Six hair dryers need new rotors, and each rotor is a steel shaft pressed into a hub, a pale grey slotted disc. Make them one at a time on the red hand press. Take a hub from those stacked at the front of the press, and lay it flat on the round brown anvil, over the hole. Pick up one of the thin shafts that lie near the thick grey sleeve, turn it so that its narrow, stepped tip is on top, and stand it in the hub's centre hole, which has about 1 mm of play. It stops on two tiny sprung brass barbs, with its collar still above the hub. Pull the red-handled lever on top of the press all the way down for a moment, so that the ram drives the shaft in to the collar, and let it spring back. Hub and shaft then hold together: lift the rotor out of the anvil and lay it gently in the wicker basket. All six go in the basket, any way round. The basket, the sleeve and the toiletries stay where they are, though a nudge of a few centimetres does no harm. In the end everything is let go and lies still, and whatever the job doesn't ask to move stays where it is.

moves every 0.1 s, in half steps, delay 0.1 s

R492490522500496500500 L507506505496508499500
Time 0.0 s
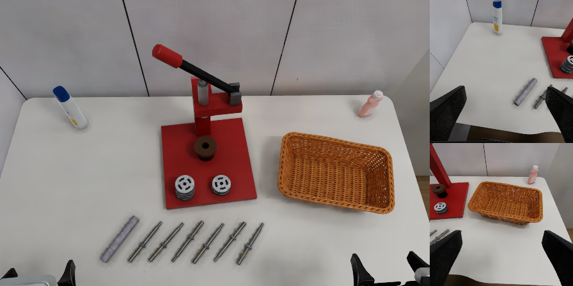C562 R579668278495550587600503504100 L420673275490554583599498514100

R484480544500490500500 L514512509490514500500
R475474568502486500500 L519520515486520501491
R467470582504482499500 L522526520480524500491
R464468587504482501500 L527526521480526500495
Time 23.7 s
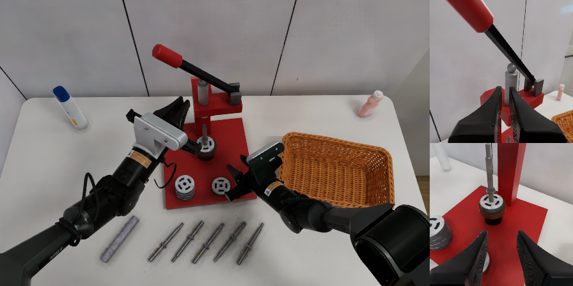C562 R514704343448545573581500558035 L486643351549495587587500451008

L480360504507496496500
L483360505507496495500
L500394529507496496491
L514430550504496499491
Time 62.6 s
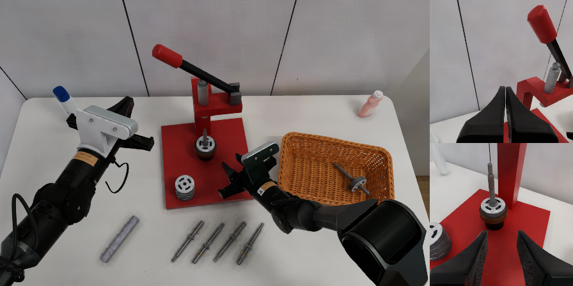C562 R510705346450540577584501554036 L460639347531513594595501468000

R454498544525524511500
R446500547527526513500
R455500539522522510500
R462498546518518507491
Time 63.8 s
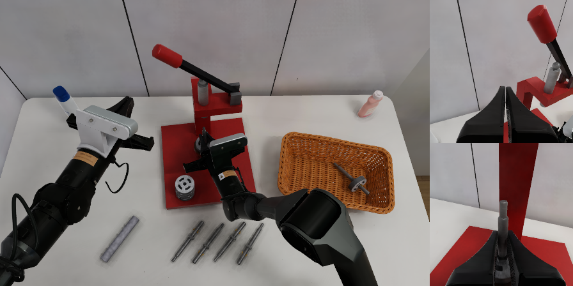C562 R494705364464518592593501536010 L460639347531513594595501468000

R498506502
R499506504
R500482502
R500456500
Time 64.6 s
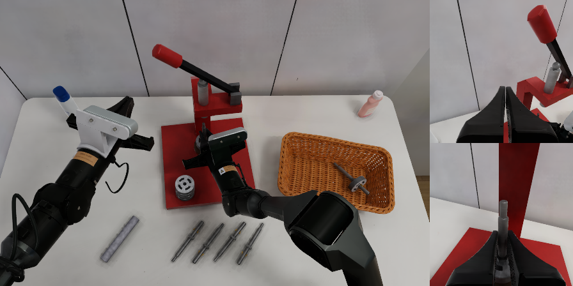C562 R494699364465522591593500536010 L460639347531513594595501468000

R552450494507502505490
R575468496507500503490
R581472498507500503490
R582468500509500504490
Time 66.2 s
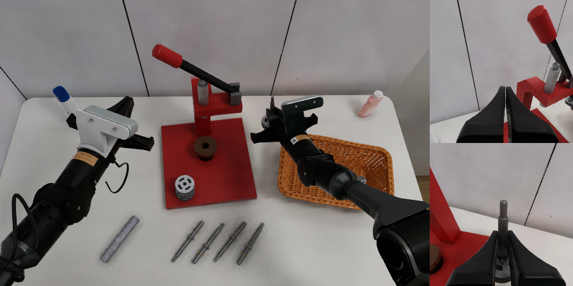C562 R539684371474541588595497530010 L460639347531513594595501468000

R575462499478502482490
R580470492474504481490
R560472492481504487490
R560480486479502488490
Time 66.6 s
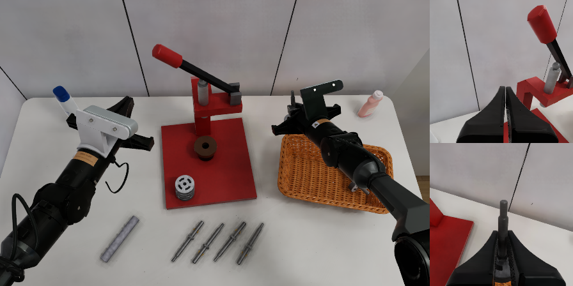C562 R552682370481558579595491529010 L460639347531513594595501468000

R564488481475502489490
R548484484482502491490
R553490477478502492490
R558496472474502491490
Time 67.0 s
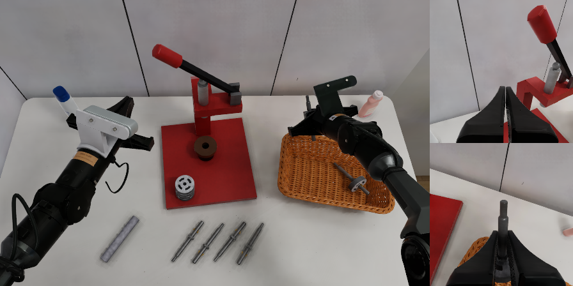C562 R561684367486572568595490530010 L460639347531513594595501468000

R544492477482500491490
R547498470478502492490
R552506463474502491490
R541500471478500492490
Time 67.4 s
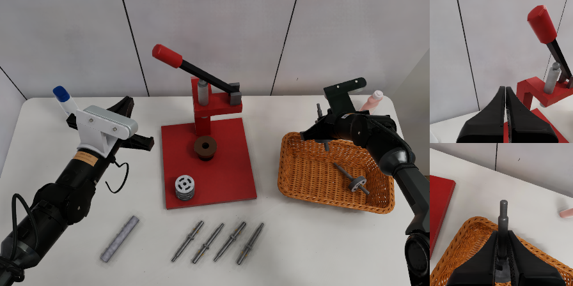C562 R569687361490583555595492530010 L460639347531513594595501468000

R546506466474500493490
R545510461472500493490
R540510466476500492490
R536508464476500494490
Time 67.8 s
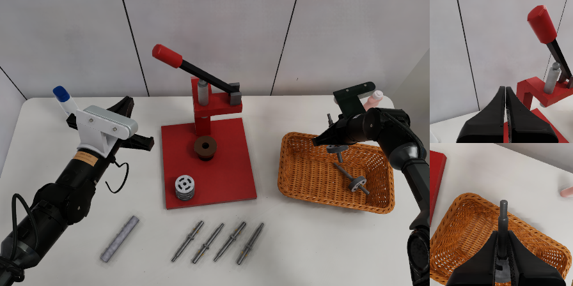C562 R576690354493591541595494530010 L460639347531513594595501468000

R533504469479500496490
R529502472481500496490
R526502475483500497490
R521500482489500496490
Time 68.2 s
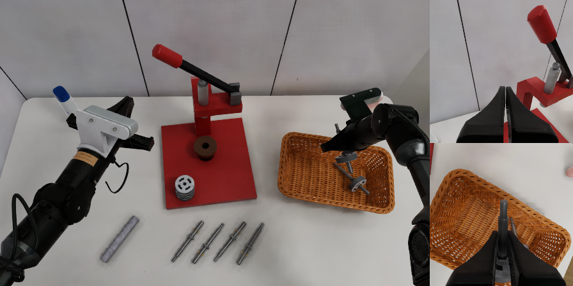C562 R581692349494596528595497530010 L460639347531513594595501468000

R517498484491500498490
R516496487493500497490
R514494487491500498490
R514496487491500498490
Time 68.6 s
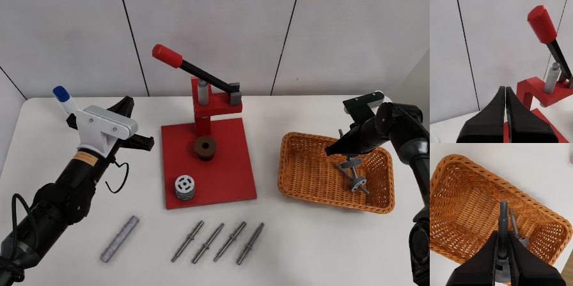C562 R583693346495597522595498530010 L460639347531513594595501468000

R514496487491500498490
R514496489493500497490
R511494494
R508492498
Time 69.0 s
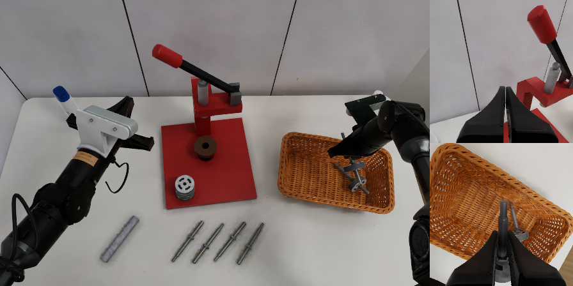C562 R584693343495598517596500529010 L460639347531513594595501468000

R504492501
R504492501
R504492501
R504492501
R504494501
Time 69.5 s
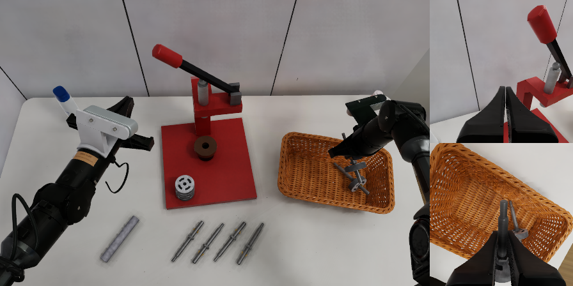C562 R585693343495599516596500530010 L460639347531513594595501468000

R502494502
R502496502
hold
hold
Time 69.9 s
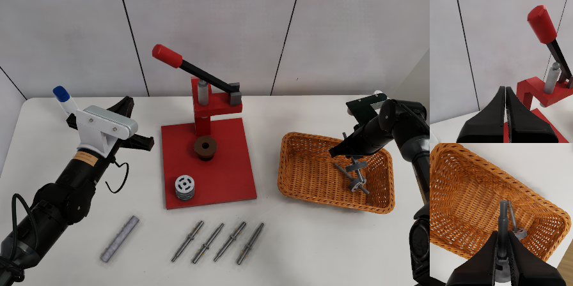C562 R585693343496599516595499530010 L460639347531513594595501468000

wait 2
R498524500
R498548500
R498576500
R496594499
R496602499
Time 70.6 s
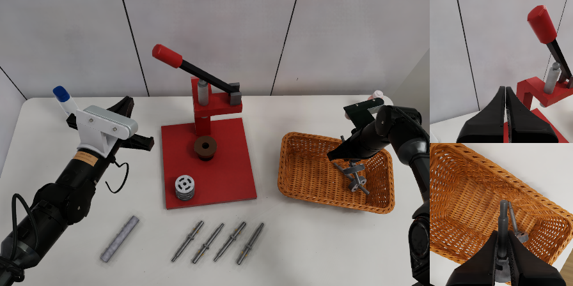C562 R585699343496598517595498530010 L460639347531513594595501468000

R496572501
R496570503
R496576503
R496566501
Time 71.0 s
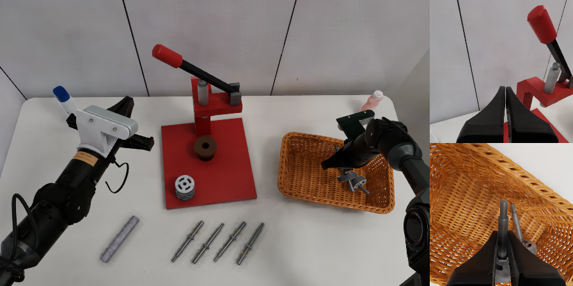C562 R585711343497599517595498530010 L460639347531513594595501468000

R495558497
R496546499
R496534499
R495522497
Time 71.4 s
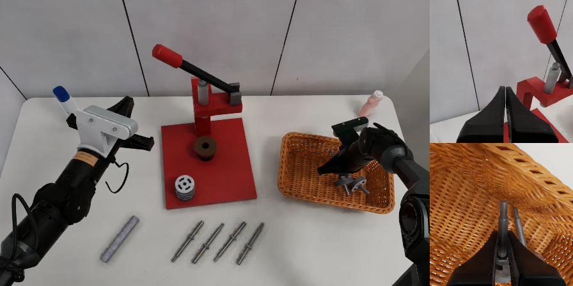C562 R585718344497599517595497531010 L460639347531513594595501468000

R495514495501502504518
R495512495501502504518
R495512495499502504514
R494512491
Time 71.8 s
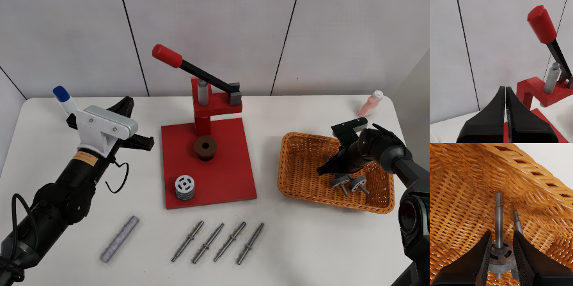C562 R585719344497598518595497531026 L460639347531513594595501468000

R496510493
R497510494
R499506496
R499480496
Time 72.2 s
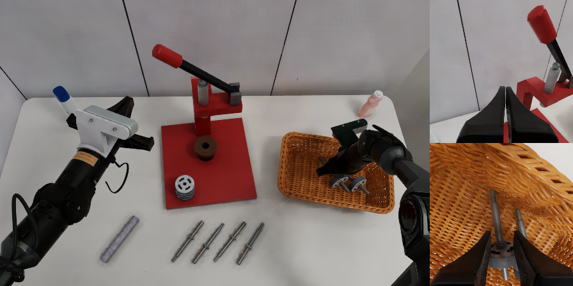C562 R585720344496598518595499530027 L460639347531513594595501468000

R499454496
R495410493500496498500
R489374494500494498500
R467388486501480496500
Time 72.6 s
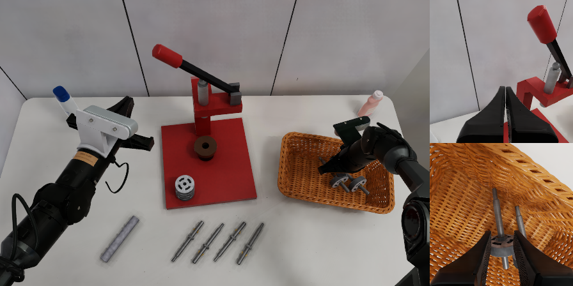C562 R584713343495598517595499531027 L460639347531513594595501468000

R446416474499468494500
R450450473499470494500
R444466472498464492500
R437472468498458490500
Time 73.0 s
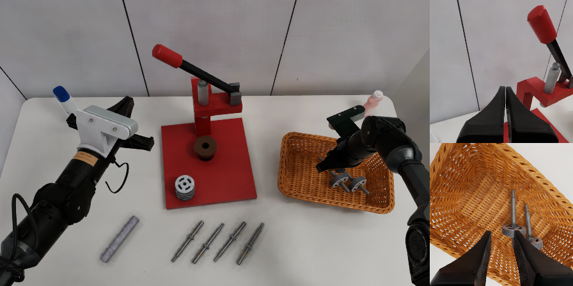C562 R577701340494598517590499543027 L460639347531513594595501468000

R452482473498466492500
R449484467496464493500
R444484464498460492500
R431482459498452490500
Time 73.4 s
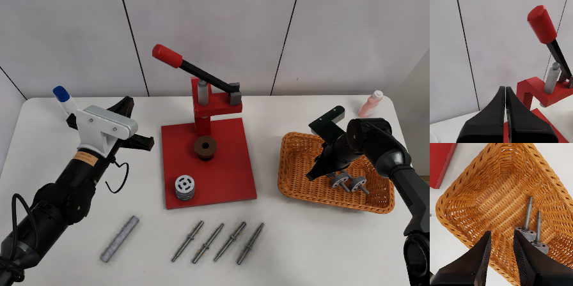C562 R567698336493599515580496560027 L460639347531513594595501468000

R426482457498448490500
R428484457498448490500
R431486459498448490500
R431488459500448490500
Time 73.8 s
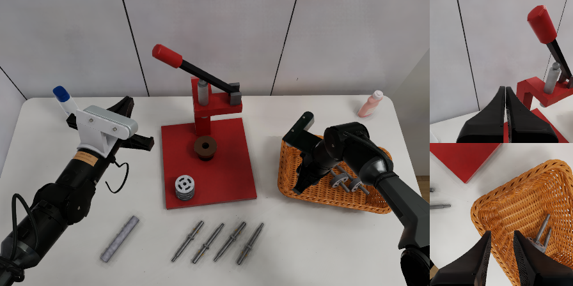C562 R554696331492599514561494579027 L460639347531513594595501468000

R431490459500448490500
R431492459500450490500
R431494459500450490500
R431494461502450489500
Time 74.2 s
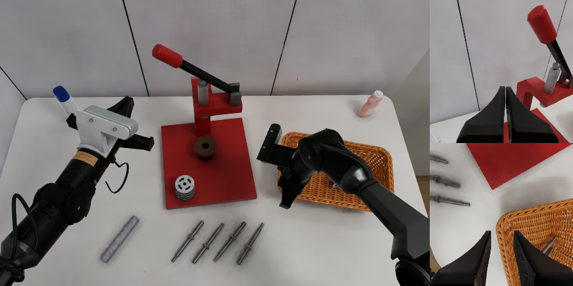C562 R542695325492599511536492593027 L460639347531513594595501468000

R430496465502448489500
R428500467502448489500
R428502467502448489500
R426506466502448489500
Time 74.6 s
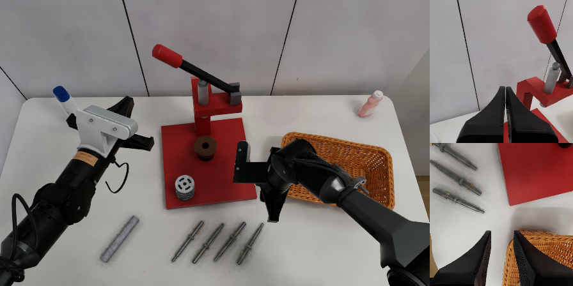C562 R529696318492599510508491599027 L460639347531513594595501468000

R426506466502448489500
R424510466504450489500
R424510466504450491500
R449506477503466493500
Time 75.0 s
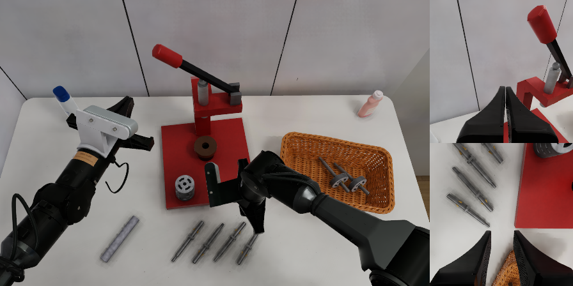C562 R517698312494599508480491598027 L460639347531513594595501468000

R449508479503466493500
R440510477505462493500
R451508479505468493500
R446510476504466491500
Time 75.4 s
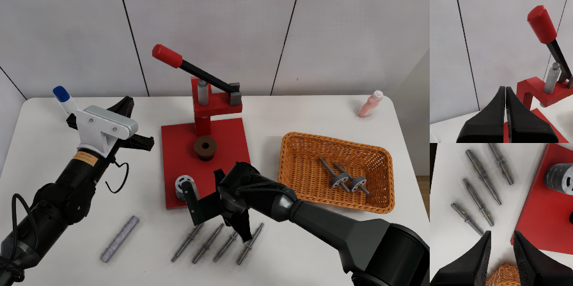C562 R507700308495600508461491592027 L460639347531513594595501468000

R438514476504462491500
R445510480505468493500
R444514474505466493500
R440516473505464493500
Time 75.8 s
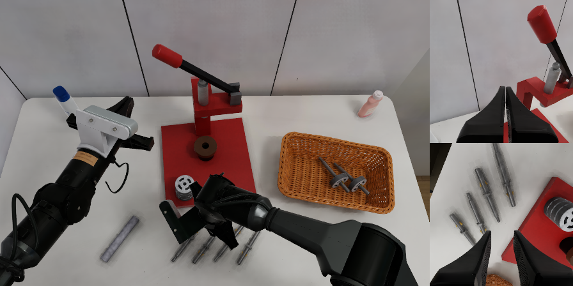C562 R497704304496600508445491583027 L460639347531513594595501468000

R444514476505466493500
R446518474504468491500
R451518477504472491500
R453518481504474491500
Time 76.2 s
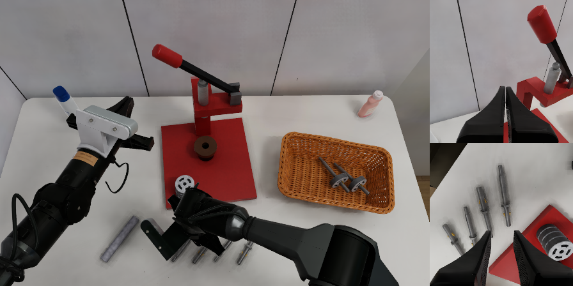C562 R488707299497600508431492572027 L460639347531513594595501468000

R460514483503478493500
R474506491503484495500
R485508495503490493500
R491512498503492493500
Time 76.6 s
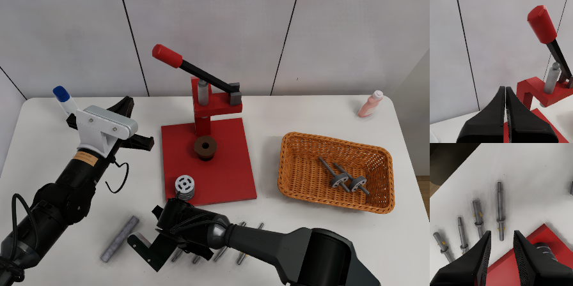C562 R482711296498600508424493564027 L460639347531513594595501468000

R494514499503494493500
R494514499501494494500
R492510500501494496500
R492510500501494496500
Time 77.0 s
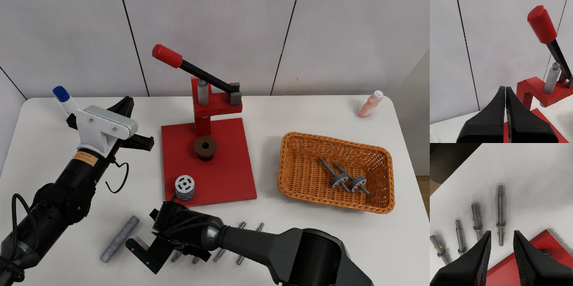C562 R481714296500600508422495563027 L460639347531513594595501468000

R493510497501496496500
R494506499
R496500499
R496494501
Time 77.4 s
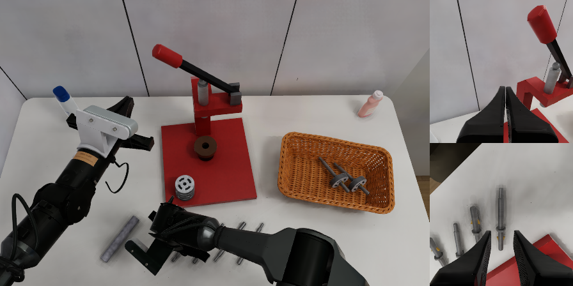C562 R480717296502600507421497562027 L460639347531513594595501468000

R496492501
R496492501
R496492501
R498494500
hold
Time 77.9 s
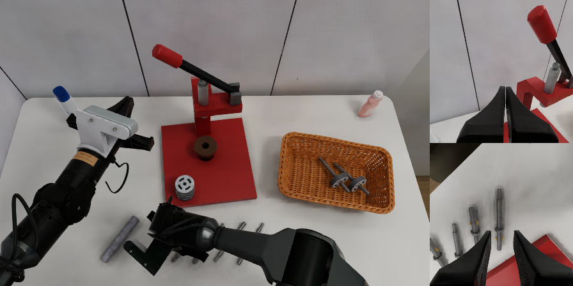C562 R479716296501600508421496561027 L460639347531513594595501468000

hold
hold
hold
hold
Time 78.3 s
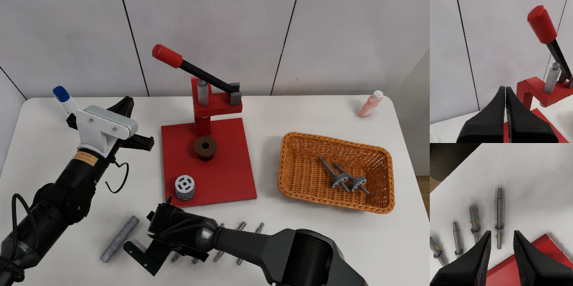C562 R480716296502600508421497561027 L460639347531513594595501468000

hold
R502520502
R507540505500502498500
R510564508
R512582510499502496500
R510576510
R508562511
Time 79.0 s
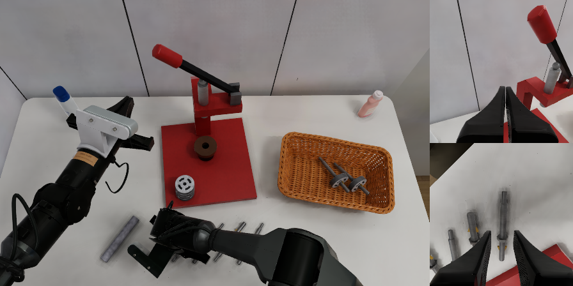C562 R481725296505600508420499560027 L460639347531513594595501468000

R506540509
R504524507
R503514506500502502489
R505510505500502502489
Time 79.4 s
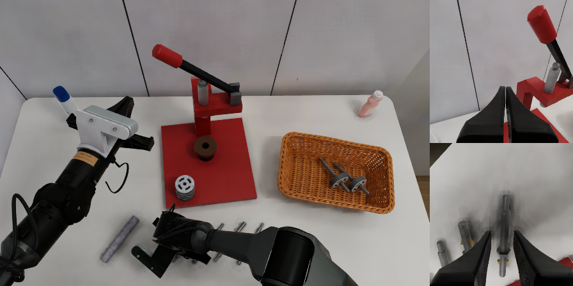C562 R481731296505600508420500560025 L460639347531513594595501468000

R505508505500502500494
R507506505
R505506505
R505504505
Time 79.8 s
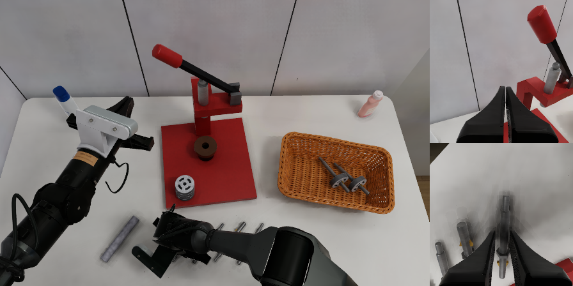C562 R481731297505600508420499560017 L460639347531513594595501468000

R505504503500502500483
R502504502500502500483
R502502500500502500491
R502502500500502500491
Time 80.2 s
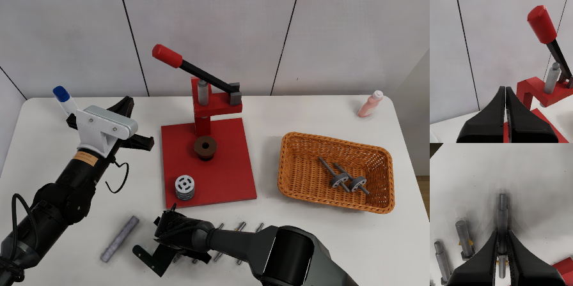C562 R482732297505600508421499561010 L460639347531513594595501468000

R502502500500500500491
hold
hold
R499478496
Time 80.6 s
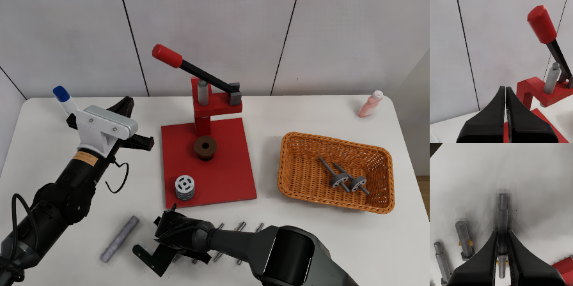C562 R482732297505600508421499561010 L460639347531513594595501468000

R499454494500500502491
R498426492
R494402491501500506491
R492406491502502508491
R498410500502512518491
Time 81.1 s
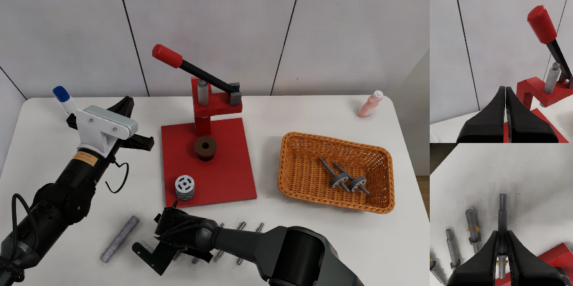C562 R483724297505600509421498562010 L460639347531513594595501468000

R508414509503522526491
R518430517502532532491
R521446526503538536491
R522458530503540538491
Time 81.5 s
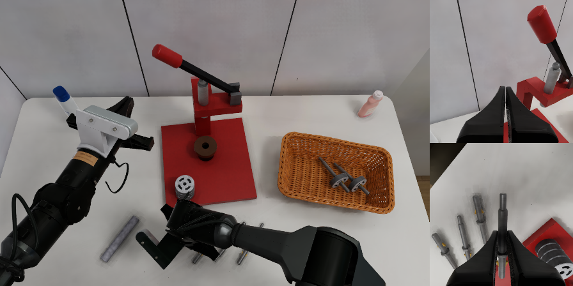C562 R486713299495599511429489570010 L460639347531513594595501468000

R520460531503540538491
R518460531505538538491
R518458531505538538491
R519458533505540538491
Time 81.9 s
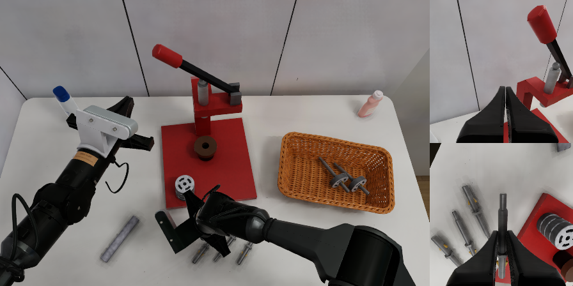C562 R493710304482597515449477583010 L460639347531513594595501468000

R517458533504540540491
R517458535506540540491 L507518503498500500514
R517456535506540540491 L513536504494502501507
R517456535506538540491 L523564504491504504509
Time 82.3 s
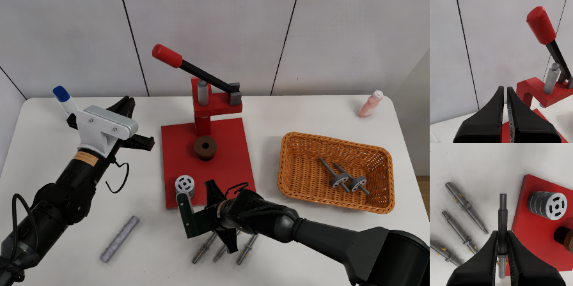C562 R498707309470592523472468591010 L461639347532512594595501468005

R517456535506538540491 L530590506487504507500
R507462527506526529491 L524578506489504504500
R507462525506526529491 L523578502489504506510
R507462527506526529491 L522580500489506506510
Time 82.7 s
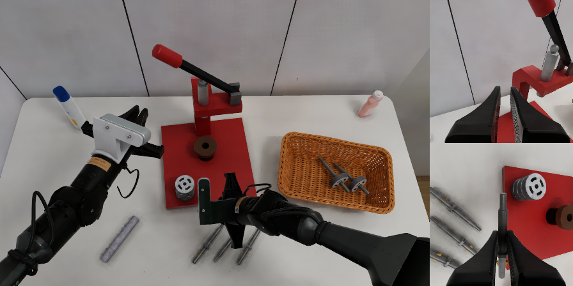C562 R503704313461587531494464593010 L464649347533517593594501466014

R507462527505526527491 L524576497489506506505
R510460529508526529491 L525584493489506504510
R512458530508528531491 L527588491487506505510
R510462529508524529491 L522580489489506504505
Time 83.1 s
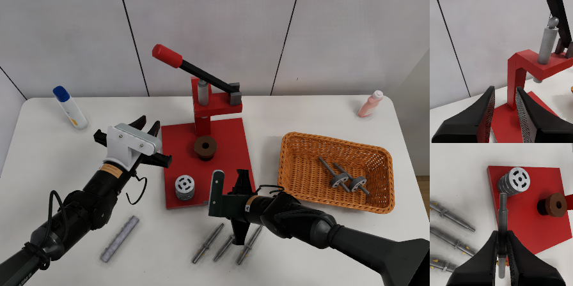C562 R506701316456581538511463592010 L468660346536522591593502463028

R510460533508526531491 L524582485487506507510
R513458534510528533491 L525586481487508507510
R512458530510524529491 L523578481489508506506
R512456532510526531491 L520584476489508504511
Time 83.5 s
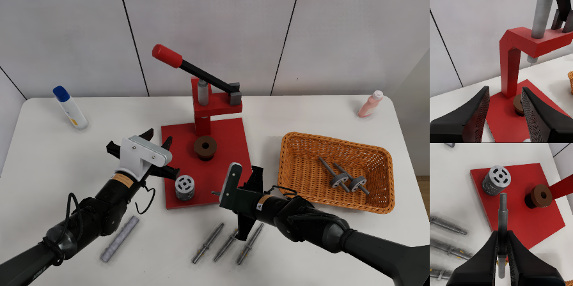C562 R510699319452574547529463588010 L472671344538528588591502459040

R515456534510526533491 L523586471489510506510
R514458532510524531491 L519576472489508504505
R517456533510526533491 L518578468487508507511
R517454535512524532491 L517580464487510505511
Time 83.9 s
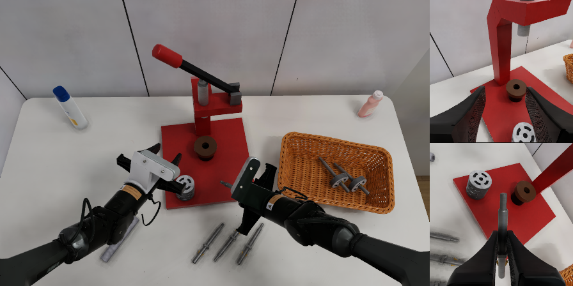C562 R514697323451567555546466582010 L475683340542534584589502455052

R514456532512522528491 L513574465487508505505
R512456532514520528491 L511568465489508504509
R512458528513518526490 L510560467491508504509
R512460528513518524490 L508554470491506504505
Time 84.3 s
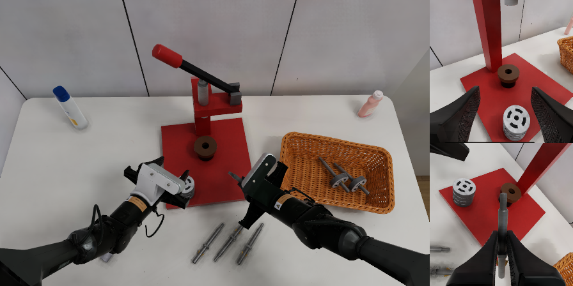C562 R518694326450559563558469575010 L478693335545539580587502451066

R509460525511516522490 L507548474491506504500
R504462522510512518490 L504536481493504504500
R504464520509510517490 L500532482493502504506
R502466518509508515490 L500530482494502503506
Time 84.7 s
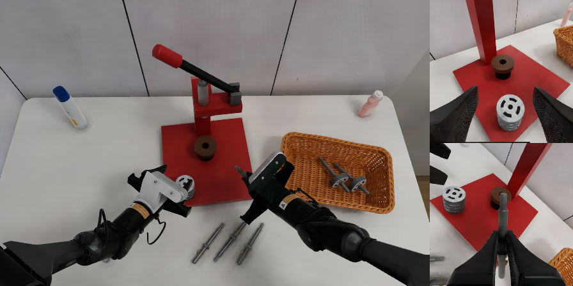C562 R520693329450554568566472570010 L479698332547542578586501448069

R501468516509508515490 L500532482494502503500
R501468516509508513490 L498530482494502503500
R501468516509508513490 L499530484492502502500
R503468516509508513490 L499530484492502502500
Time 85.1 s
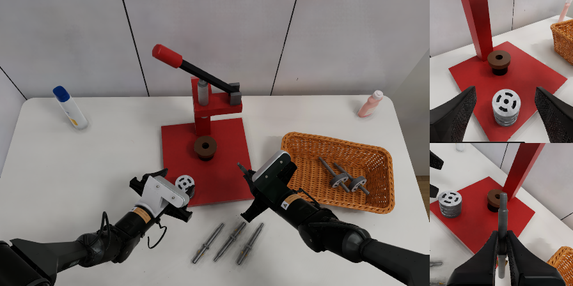C562 R521692330451551571569474567010 L480700330548543577585501447073

R501470516508506511490 L497526486494502501500
R498472513508504511490 L498522488
R496472511506504509490 L498518490
R496474511505502507490 L496516491
